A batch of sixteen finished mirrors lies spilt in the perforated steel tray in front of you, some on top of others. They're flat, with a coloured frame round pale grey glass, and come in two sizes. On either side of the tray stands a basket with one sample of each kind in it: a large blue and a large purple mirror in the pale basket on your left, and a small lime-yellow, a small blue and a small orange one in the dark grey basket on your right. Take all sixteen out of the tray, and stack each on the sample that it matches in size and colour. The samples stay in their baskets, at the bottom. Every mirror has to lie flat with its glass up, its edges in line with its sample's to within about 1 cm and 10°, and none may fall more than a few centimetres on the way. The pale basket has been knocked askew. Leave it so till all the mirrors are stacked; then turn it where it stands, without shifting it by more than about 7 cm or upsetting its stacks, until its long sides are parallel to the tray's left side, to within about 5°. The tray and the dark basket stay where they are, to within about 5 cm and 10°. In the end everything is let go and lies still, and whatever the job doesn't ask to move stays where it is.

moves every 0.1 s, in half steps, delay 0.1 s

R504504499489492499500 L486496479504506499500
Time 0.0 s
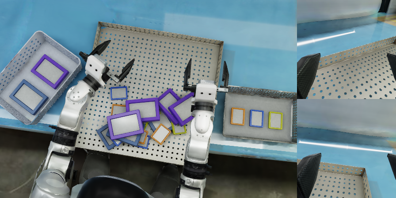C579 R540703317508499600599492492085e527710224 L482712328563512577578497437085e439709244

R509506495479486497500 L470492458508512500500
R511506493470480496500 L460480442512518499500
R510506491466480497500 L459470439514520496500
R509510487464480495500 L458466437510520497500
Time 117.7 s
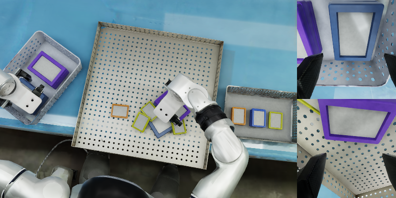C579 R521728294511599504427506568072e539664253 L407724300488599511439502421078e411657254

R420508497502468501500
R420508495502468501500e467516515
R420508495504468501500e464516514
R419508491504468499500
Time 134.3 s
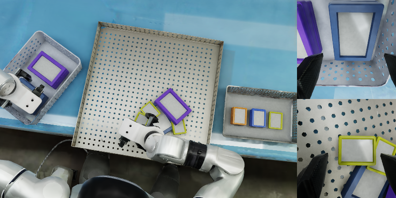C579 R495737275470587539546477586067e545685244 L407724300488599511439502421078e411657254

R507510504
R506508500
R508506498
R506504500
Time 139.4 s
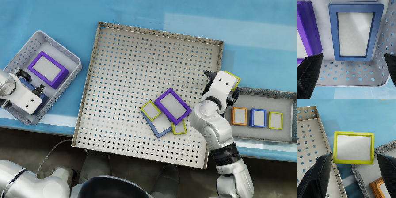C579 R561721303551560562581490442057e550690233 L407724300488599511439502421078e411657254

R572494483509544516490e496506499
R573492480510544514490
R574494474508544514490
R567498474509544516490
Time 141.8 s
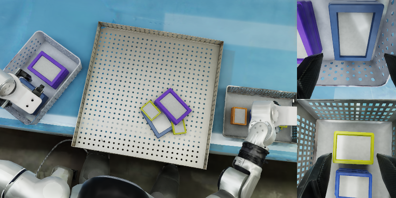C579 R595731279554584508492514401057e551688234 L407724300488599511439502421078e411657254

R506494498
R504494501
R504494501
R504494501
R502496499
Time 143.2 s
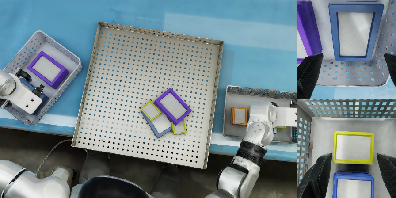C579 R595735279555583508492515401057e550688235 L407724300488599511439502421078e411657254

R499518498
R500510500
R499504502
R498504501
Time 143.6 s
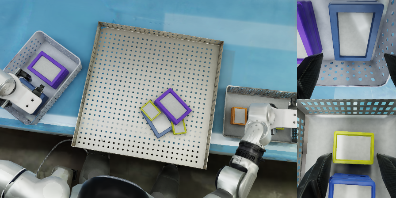C579 R596737278555583507491514401057e550689235 L407724300488599511439502421078e411657254

R497502503
R497502503500498500514
R497502503500498500511
R499502502500498500507
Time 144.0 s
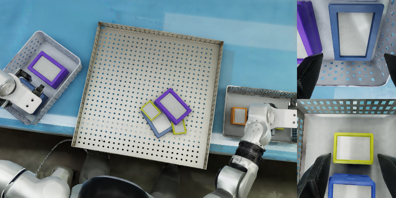C579 R596737278555583508491515401067e550689235 L407724300488599511439502421078e411657254

hold
hold
hold
R500488500
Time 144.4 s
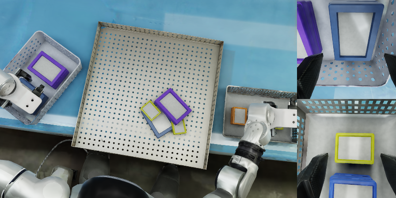C579 R596738278555583508492515401067e550689235 L407724300488599511439502421078e411657254

R500474500
R499450504500498500500
R500434506500496500500
R495440520497480495500
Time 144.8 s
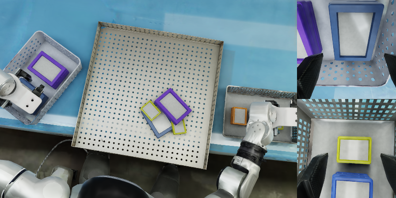C579 R596731278556583507493513401067e551688235 L407724300488599511439502421078e411657254

R489448536495466491500
R486462541494458487500
R485470543494456487500
R481474546494454487500
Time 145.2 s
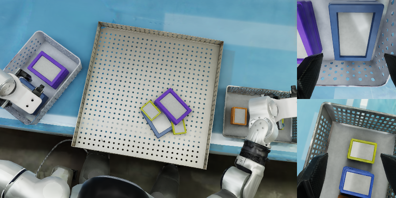C579 R594724285558580517516509402067e552685235 L407724300488599511439502421078e411657254

R479476547493454488500
R479480545492456486500
R477484544493456488500e495492514
R477488537493456488500
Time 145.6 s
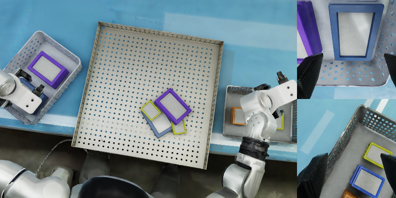C579 R590721293558576530544503410067e552683237 L407724300488599511439502421078e411657254

R474490534491456488500
R471490533490456486500
R473492530490456486500
R472494528491456488500
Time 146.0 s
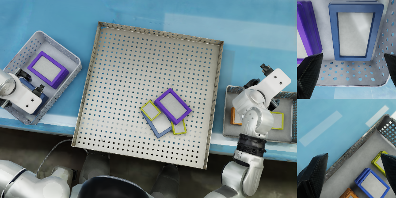C579 R584720299553574541566493425067e552682238 L407724300488599511439502421078e411657254

R470496527489456489500
R467496525489456489500
R469498523488458487500
R468498521486458487500
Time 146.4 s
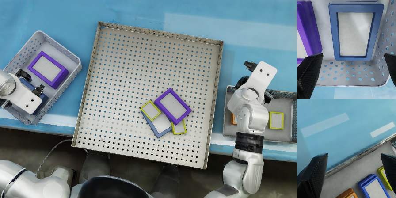C579 R579720303546574549583483447067e552680239 L407724300488599511439502421078e411657254

R466498520486458487500
R467498515486458487500
R465500516486458487500
R464498514486458487500
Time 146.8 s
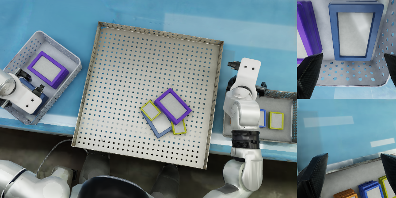C579 R572721306538575553592473473067e552677241 L407724300488599511439502421078e411657254

R464498514484460488500
R463500510484460488500
R465502507484460488500
R460506505482460488505
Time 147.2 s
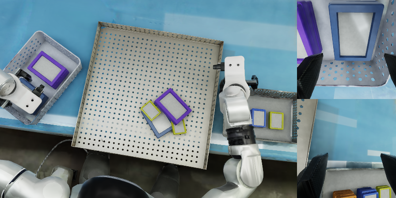C579 R565722308530579554593464500067e551675242 L407724300488599511439502421078e411657254

R464502504484460486505
R463504502482460486500
R461504502482460488500
R463502502484462486500
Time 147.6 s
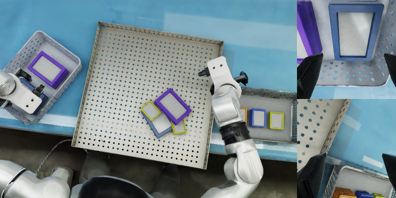C579 R558723307523583551587459528072e550672244 L407724300488599511439502421078e411657254

R457504501484462486500
R454504500484460486500
R456502499482460486500
R458502497482462486500
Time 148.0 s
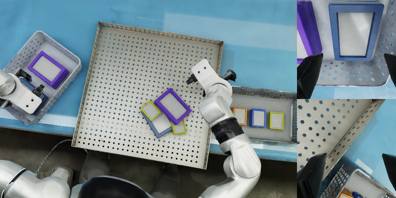C579 R551725306518587546573457553072e549669246 L407724300488599511439502421078e411657254

R455502495483462484500
R455502494483462484500
R453500494483462484500
R455500494483462484500
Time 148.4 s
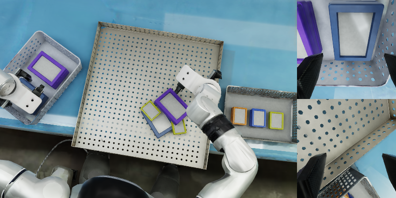C579 R543726304517591539553458574072e546666249 L407724300488599511439502421078e411657254

R455502494483462482500
R454500492483464482500
R452500490483464482500
R453500488485464481500
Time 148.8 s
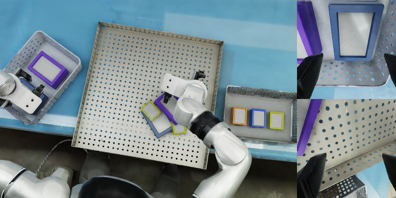C579 R534727301519593532529464589072e541664252 L407724300488599511439502421078e411657254

R453500488485464481500e471494516
R451500486485464481500
R449496489487462481500
R451494486488464478500
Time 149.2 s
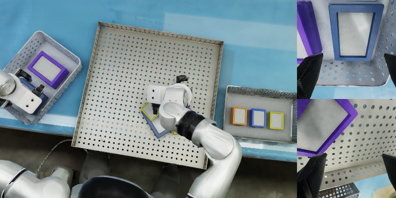C579 R525728297523594526502473596072e535662255 L407724300488599511439502421078e411657254

R452498484488464478500
R451500480488464478500
R453500479488464478500
R451500478488464478500
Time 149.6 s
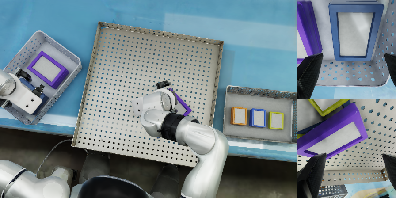C579 R516729293530592524476484596072e527660258 L407724300488599511439502421078e411657254

R453500479488466480500
R470500487494478487500
R475500490495480489500
R472500489495480489500
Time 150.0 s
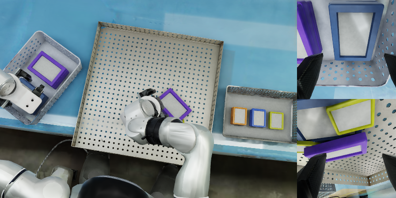C579 R510730289535591523458493590072e520659259 L407724300488599511439502421078e411657254

R468500490497480488500
R478500494498486492500
R482498496498488494500
R485498498499490496500
